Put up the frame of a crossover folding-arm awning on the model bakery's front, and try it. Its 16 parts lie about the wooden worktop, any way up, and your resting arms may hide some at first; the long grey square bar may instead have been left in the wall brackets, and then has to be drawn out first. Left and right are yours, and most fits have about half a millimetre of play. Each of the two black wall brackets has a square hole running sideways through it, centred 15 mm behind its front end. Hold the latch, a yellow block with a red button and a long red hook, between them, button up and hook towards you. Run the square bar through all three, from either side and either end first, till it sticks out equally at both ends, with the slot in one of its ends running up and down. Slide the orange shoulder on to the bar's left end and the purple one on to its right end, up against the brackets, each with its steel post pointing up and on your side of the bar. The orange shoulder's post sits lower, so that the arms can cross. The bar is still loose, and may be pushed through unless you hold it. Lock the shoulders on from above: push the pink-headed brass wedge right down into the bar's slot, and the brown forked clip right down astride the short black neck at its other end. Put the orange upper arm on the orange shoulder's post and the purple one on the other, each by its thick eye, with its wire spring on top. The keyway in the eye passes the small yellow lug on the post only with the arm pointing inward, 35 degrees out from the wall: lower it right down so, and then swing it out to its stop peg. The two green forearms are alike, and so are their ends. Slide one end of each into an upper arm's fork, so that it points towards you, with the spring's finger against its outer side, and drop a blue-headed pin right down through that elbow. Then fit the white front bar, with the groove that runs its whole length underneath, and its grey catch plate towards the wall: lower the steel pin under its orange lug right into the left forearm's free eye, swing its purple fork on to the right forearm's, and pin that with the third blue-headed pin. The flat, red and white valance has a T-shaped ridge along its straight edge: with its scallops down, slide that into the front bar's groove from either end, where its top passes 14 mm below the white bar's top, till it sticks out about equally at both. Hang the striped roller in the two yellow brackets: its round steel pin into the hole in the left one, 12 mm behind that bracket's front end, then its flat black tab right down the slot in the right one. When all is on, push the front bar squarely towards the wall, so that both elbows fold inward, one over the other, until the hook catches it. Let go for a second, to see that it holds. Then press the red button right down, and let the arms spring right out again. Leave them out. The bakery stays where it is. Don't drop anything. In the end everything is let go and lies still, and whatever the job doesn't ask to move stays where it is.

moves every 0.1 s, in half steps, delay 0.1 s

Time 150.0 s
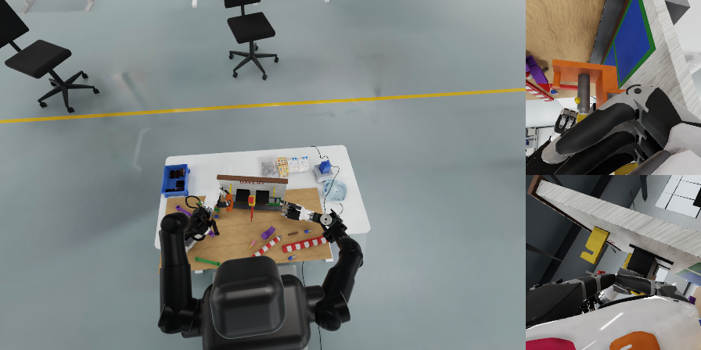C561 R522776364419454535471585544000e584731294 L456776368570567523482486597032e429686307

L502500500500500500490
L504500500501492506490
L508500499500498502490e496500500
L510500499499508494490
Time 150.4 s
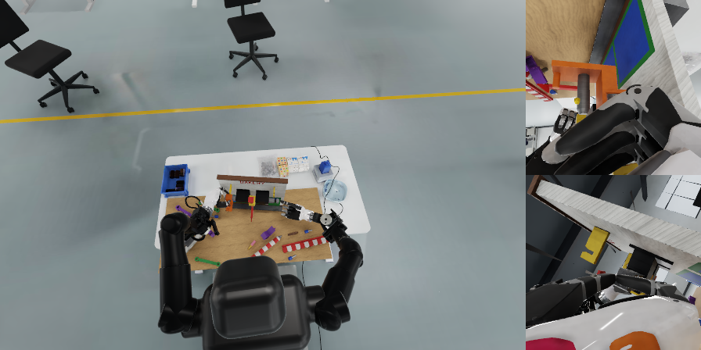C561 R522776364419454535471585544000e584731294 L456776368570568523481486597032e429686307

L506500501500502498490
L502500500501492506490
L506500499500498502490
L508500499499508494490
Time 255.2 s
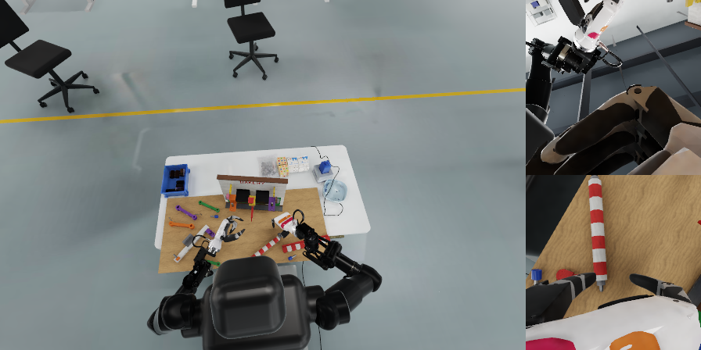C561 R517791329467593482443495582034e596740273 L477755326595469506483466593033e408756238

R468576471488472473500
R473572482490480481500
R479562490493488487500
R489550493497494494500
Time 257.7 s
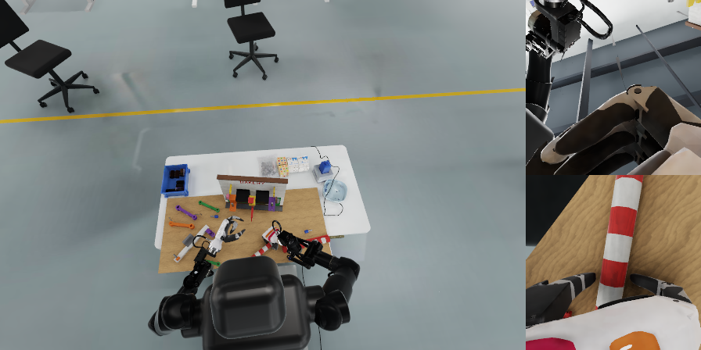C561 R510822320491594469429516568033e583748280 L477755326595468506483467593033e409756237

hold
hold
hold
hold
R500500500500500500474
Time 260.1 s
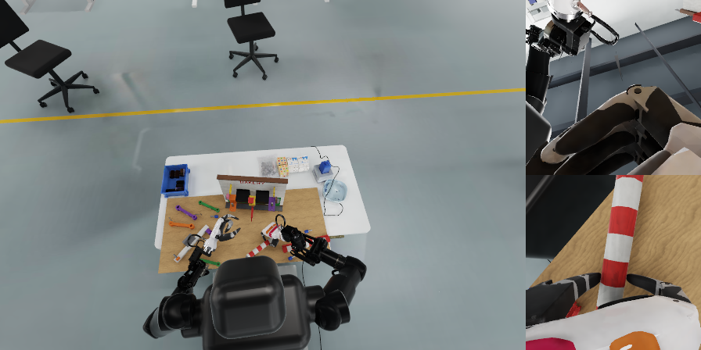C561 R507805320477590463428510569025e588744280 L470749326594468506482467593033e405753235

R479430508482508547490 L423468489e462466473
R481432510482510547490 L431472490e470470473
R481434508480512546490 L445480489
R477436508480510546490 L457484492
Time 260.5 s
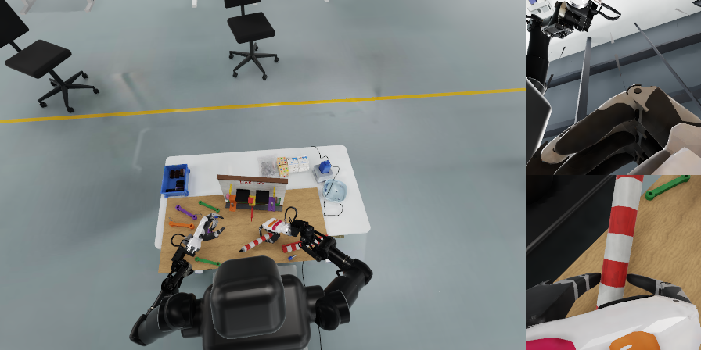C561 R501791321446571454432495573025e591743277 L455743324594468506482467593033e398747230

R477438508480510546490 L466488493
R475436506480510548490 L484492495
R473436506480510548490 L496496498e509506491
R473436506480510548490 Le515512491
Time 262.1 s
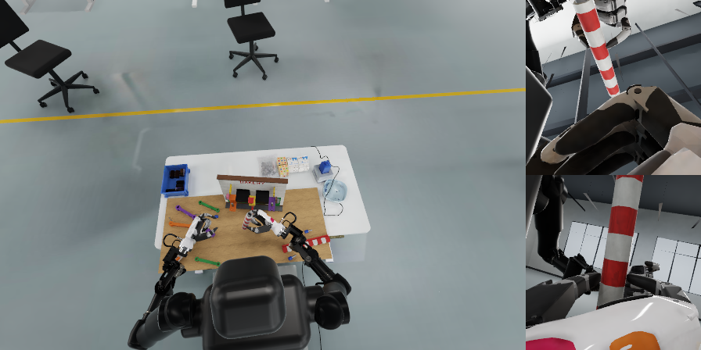C561 R482747325416460463470476592025e575761266 L450740323595468506483467593033e398746227

hold
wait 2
L512508499498502496500
L526516498495506492500
L542530502491510487500
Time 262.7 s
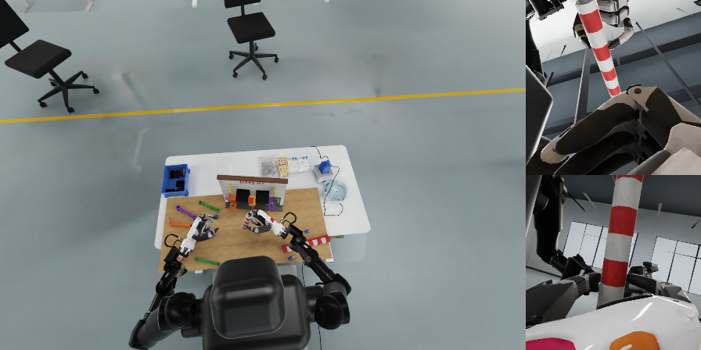C561 R482747325416460463471476592025e575761266 L452741323594467505484468593034e399747228

L554540505489510485500
L559546509493508489500
L561546511495506494500
L551542512498502502500e545530518
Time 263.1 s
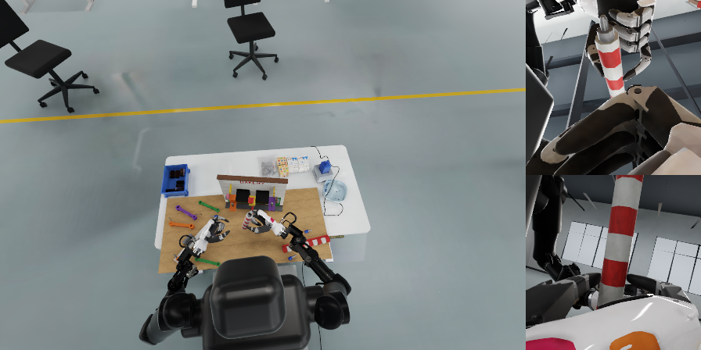C561 R482747325416460463471476592025e574761266 L463751323592460501489476596034e405753231

L541540514503498510500e539522513
L533528509503498508500
L528516506503496508500
L514506505504498504500
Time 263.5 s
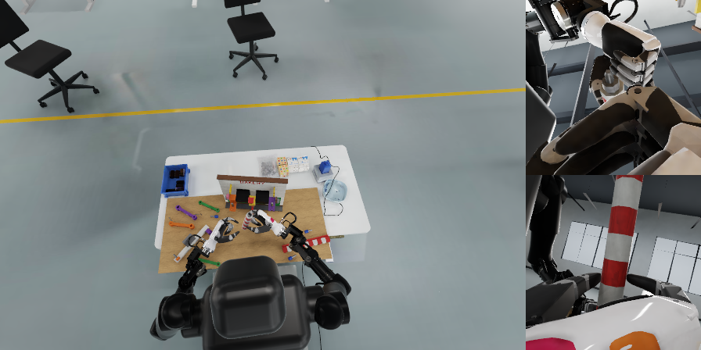C561 R482747325416460463471476592025e574761266 L471758325594466501490474596034e412756234

L504500502
hold
hold
hold
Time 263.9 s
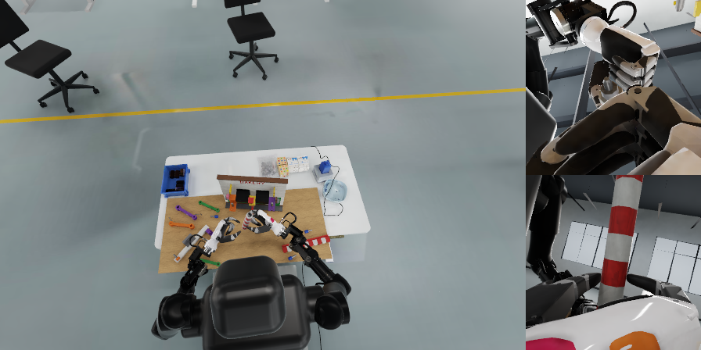C561 R482747325416460463471476592025e574761266 L473759325594467501490473596034e413757234

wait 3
L504498500
L510496501
L512494501
L510492501
L510492503
L508494501
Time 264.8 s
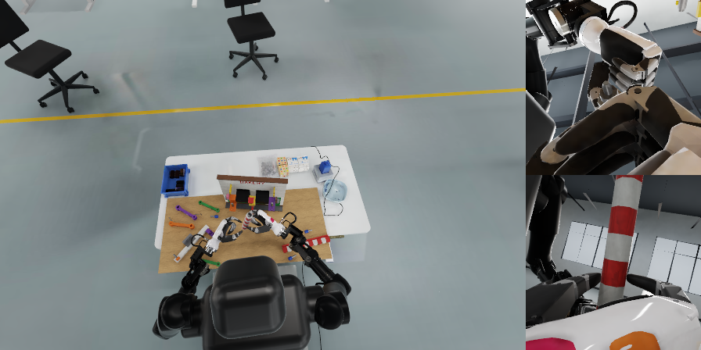C561 R482747325416460463471476592025e574761266 L475758325594467501490473596034e413757234

L506494501502500502500e491498507
L508496501e491498507
L506496503
L506496501
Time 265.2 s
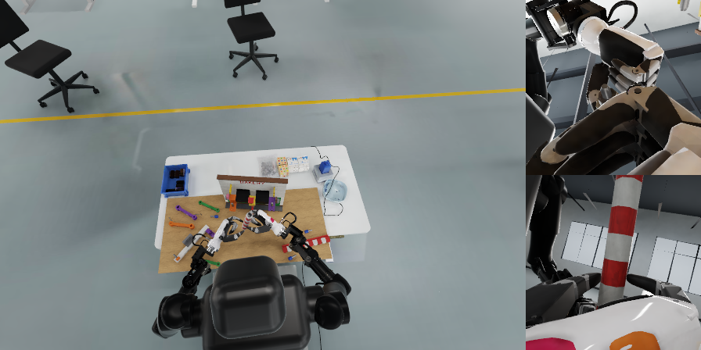C561 R482747325416460463471476592025e574761266 L476757325595467501490473596034e413757235

L508494501
L508494501
L508494501
L508494501
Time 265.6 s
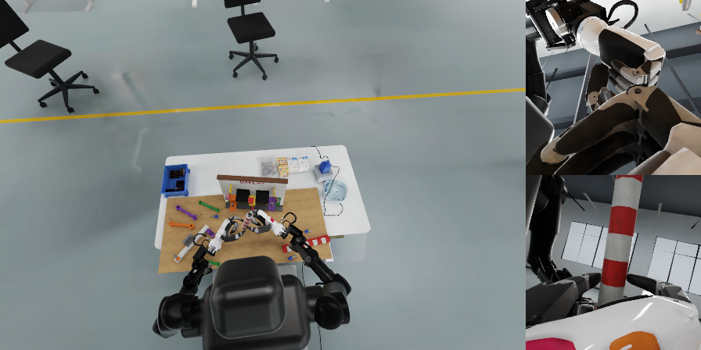C561 R482747325416460463471476592025e574761266 L478757325595467501490473596034e413757235

L508494499e493498507
L504496500502500500493e491498507
L498498502502500500493
hold
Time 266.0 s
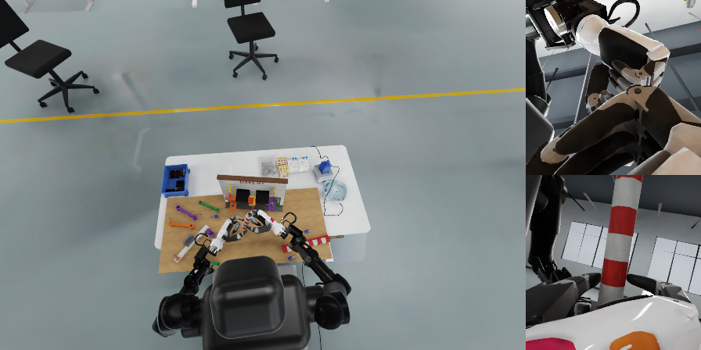C561 R482747325416460463471476592025e574761266 L479756325594467500490472596033e413757236

hold
hold
hold
L498500500500500500471
L498500500500500500471
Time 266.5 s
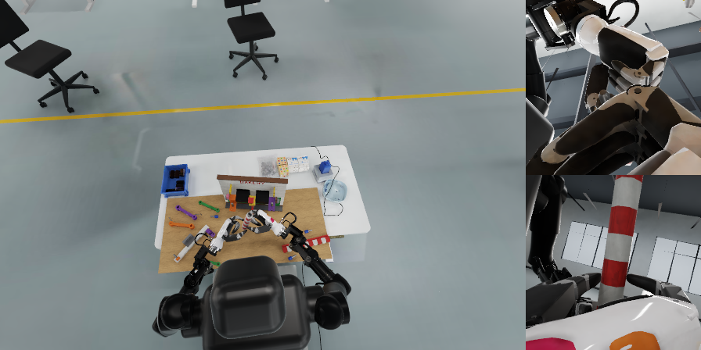C561 R482747325416460463471476592025e574761266 L479756325594467500490472596029e413757236

L500500500500500502479
L500500500500500502479
L500500500500500500479
hold
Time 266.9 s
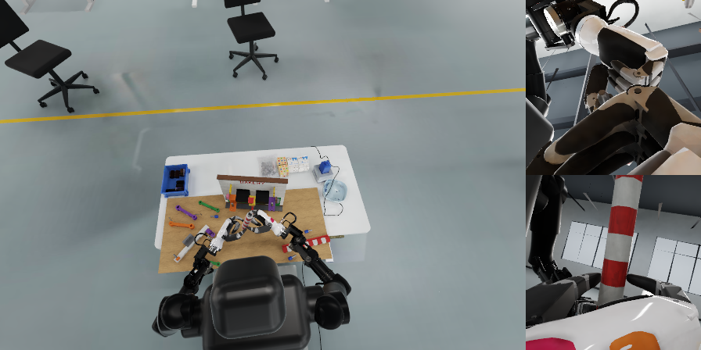C561 R482747325416460463471476592025e574761266 L479756325595467500490472596025e413757236

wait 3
R502500502498500500514
R502500502498500500507
hold
hold
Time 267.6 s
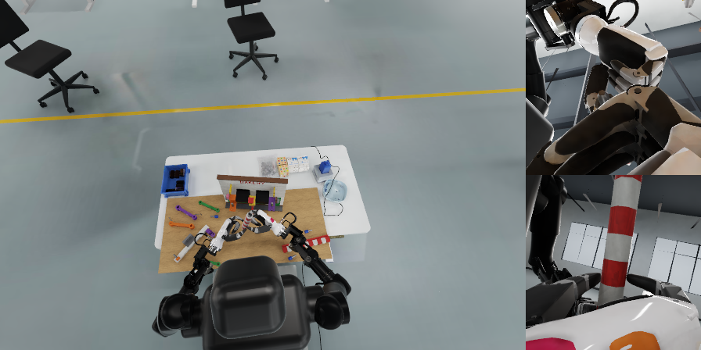C561 R482747325416460463470476593025e574761266 L479756325594467500490472596025e413757236

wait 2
R500500500500500500509
R500500500500500500509
R500500500500500500505
R498502498
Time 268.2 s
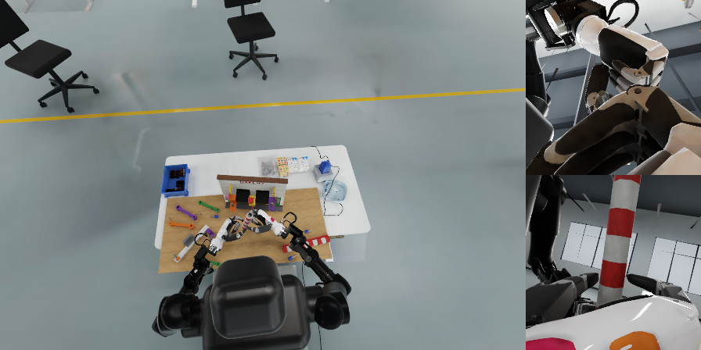C561 R483746325416460463471476593029e575761266 L479756325594467500490472596025e413757236

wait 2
R498502498500500500507
R498500498500500500507
R498500500500500500505
hold
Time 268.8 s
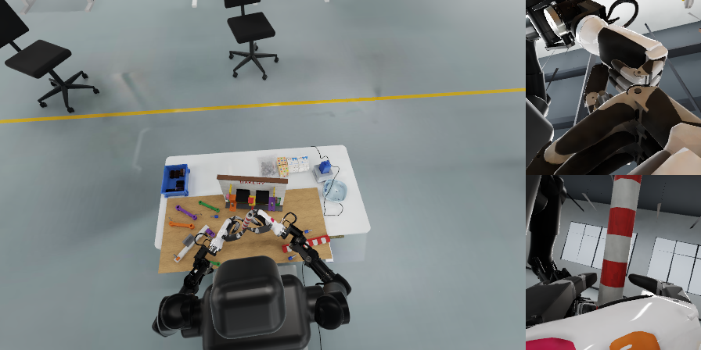C561 R482747325416460463471476593032e575761266 L479756325594467500490472596025e413757236

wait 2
R508504503
R515508507
R531514515
R540516520
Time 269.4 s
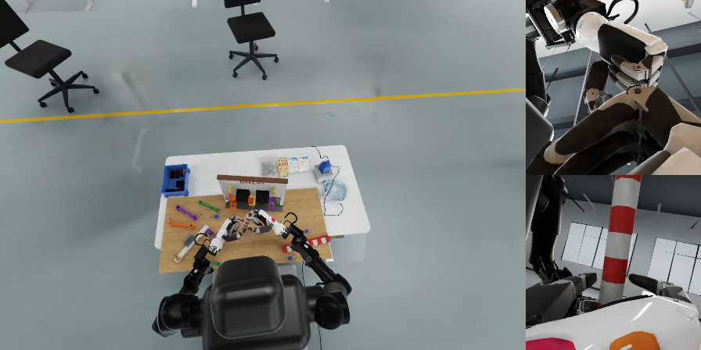C561 R484748325416460463471476593032e575761266 L479756325594467500490472596025e413757236

R527510514
R509502507
hold
hold
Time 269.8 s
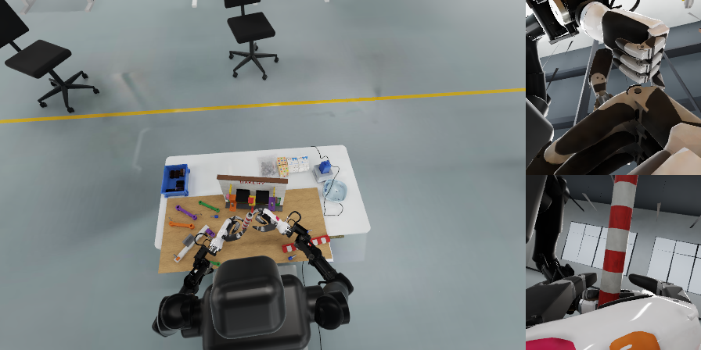C561 R488750328416460463471477593032e577760266 L479756325594467500490472596025e412757237

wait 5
L498482502500502500490
L494464505502504502490
L482442519509510507490
L473434530513516511490
L463430553520514524490
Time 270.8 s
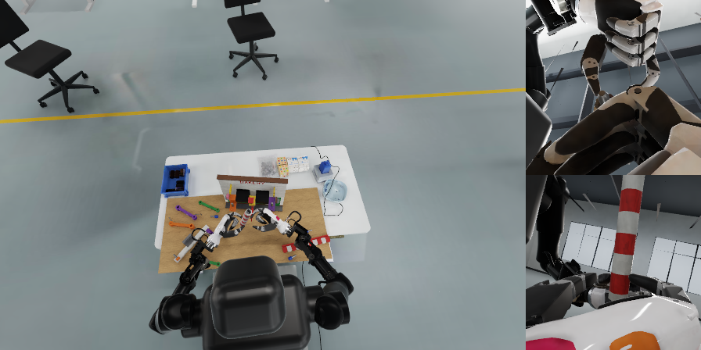C561 R489749328416460463471476593032e577759266 L477748328595470495495470595025e409756240

L460432571527512534490
L465446577528500543490
L475462578526490544490
L488478569524484544490
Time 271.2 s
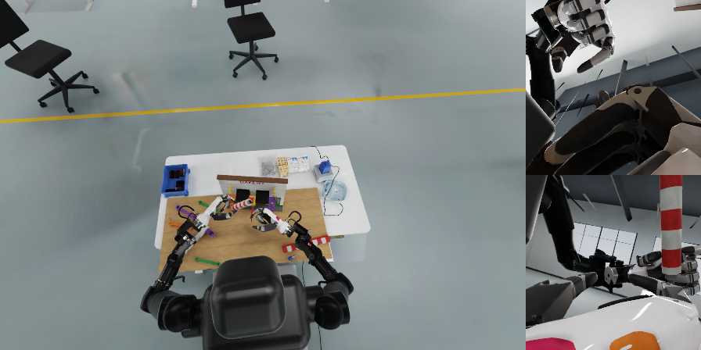C561 R489749328416460463471476593032e577759266 L470737342599496488509455589025e400750255

L496486566524478544490
L507498555522476542490
L516506552521476538490
L522518548519476538490
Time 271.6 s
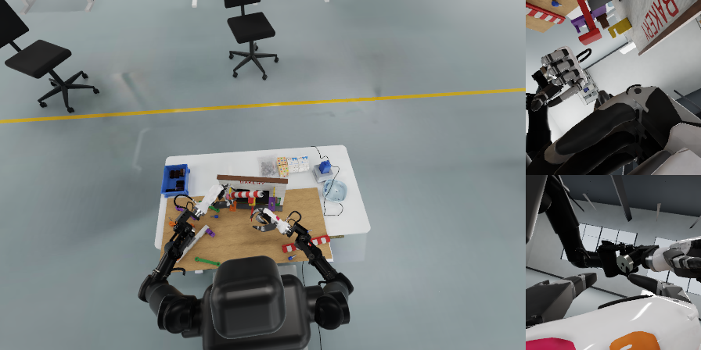C561 R489749328416460463471476593032e577759266 L469736355596529507511445583025e398746264

L528524545519476538490
L533536541519476538490
L537548539519476536490
L531558533515478531490
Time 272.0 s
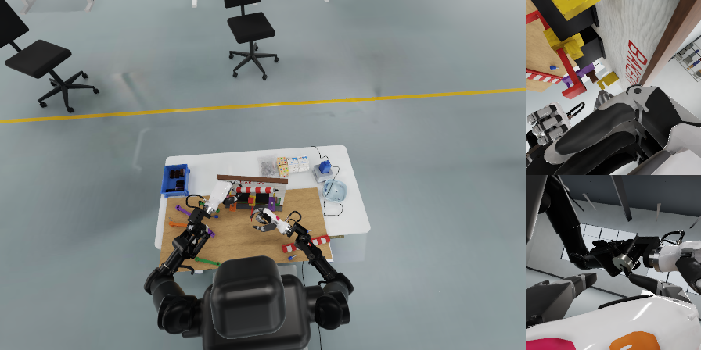C561 R489749328416460463471476593032e577759266 L474744364579554529514438577025e403747270

L521566530512480527490
L502560522508486519490
L487552515505492510490
L475540508501496506490
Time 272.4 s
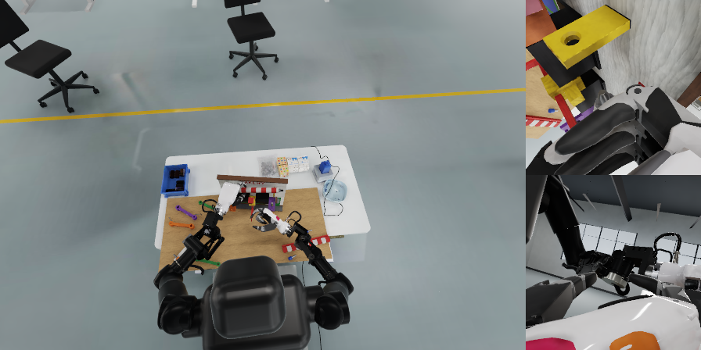C561 R489749328416460463471476593033e577759266 L478755369565563542516434574025e409749272

L472530504
L478514502
L488508501
L496502502
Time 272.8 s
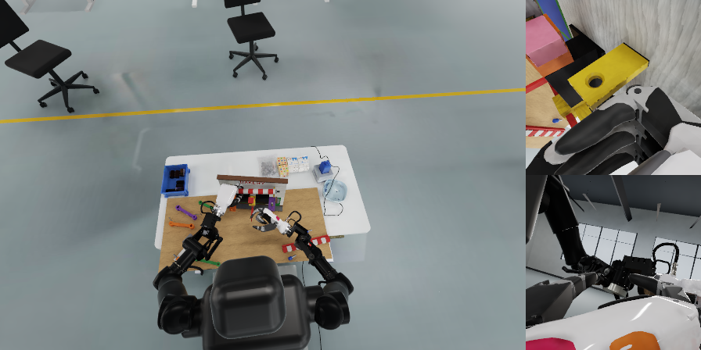C561 R489749328416460463471476593033e577759266 L474761370563565544517434573025e409750271

L496502502
L496502502
L496502500
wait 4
L498500500
L496500500
L496498500500498498490
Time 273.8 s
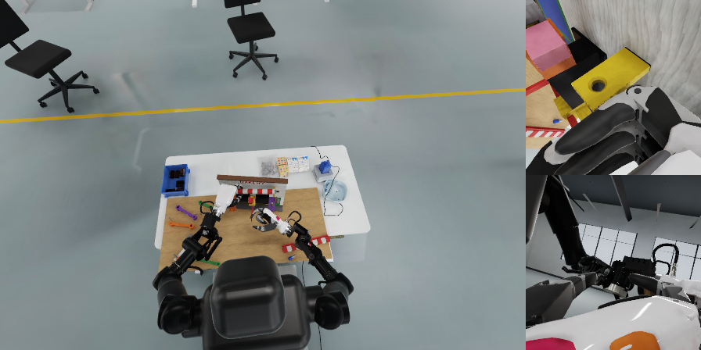C561 R489749328416460463471476593033e577759266 L473761370562565544517434573025e408750271

hold
L498500500
hold
L496500500
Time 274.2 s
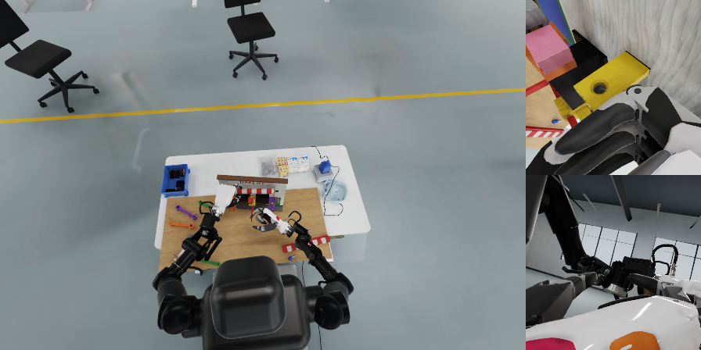C561 R489749328416460463471476593033e577759266 L472761370562564544516434574025e408750270

L494502499
L494504501500500504490
L494504501501500508490
L494504501501502508490
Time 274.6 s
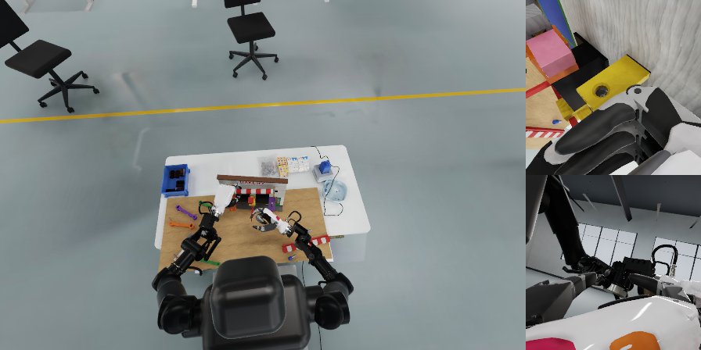C561 R489749328416460463471476593033e577759266 L471762370562565545516434574025e408750270

L494502501
L496500502
hold
hold
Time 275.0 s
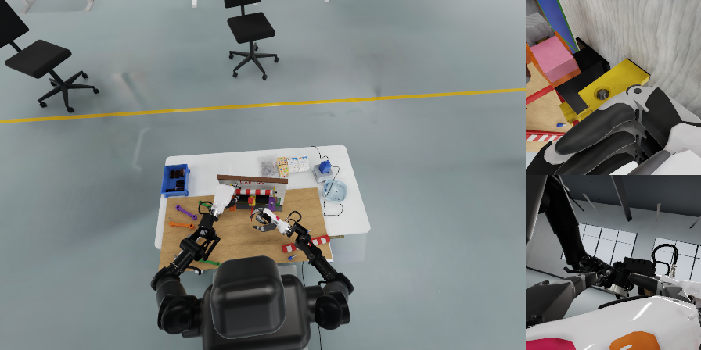C561 R489749328416460463471476593033e577759266 L470762370561566544519434573025e407749270

hold
L494500501
L492500501
L490502501
L492502501
L494502501498498502490
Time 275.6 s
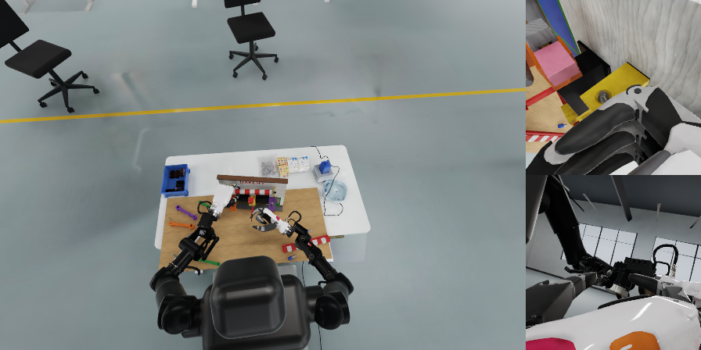C561 R489749328416460463471476593033e577759266 L469762370560567544519434573025e406749270

L496502502500498504490
L498502500499500506490
hold
L498502500501500506490
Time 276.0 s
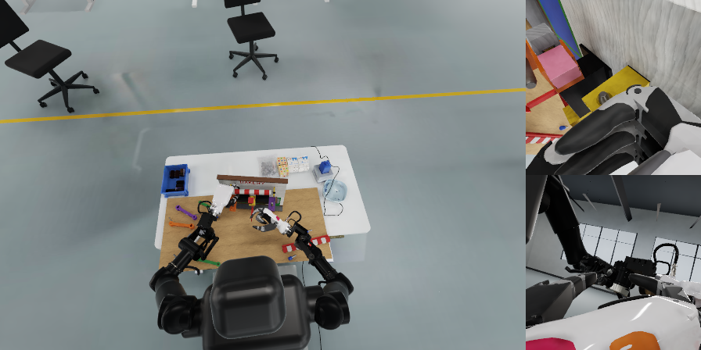C561 R489749328416460463471476593033e577759266 L469762370559568544520435574025e406748270

L498502500501500506490
Le493490507
Le493492507
hold
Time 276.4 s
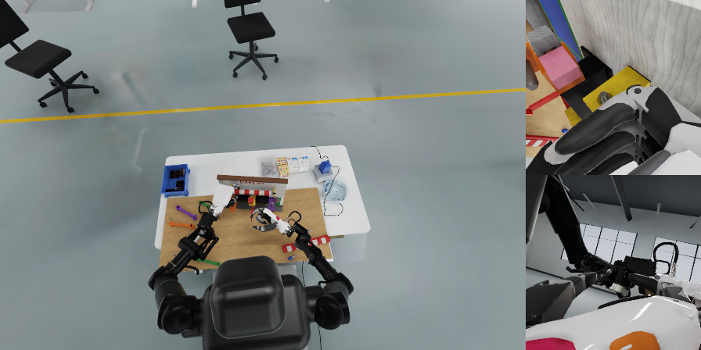C561 R489749328416460463471476593033e577759266 L469763370557569544522435573025e405748271

hold
hold
L500500502500498502490
L500502502500498504490
L500502502501500506490
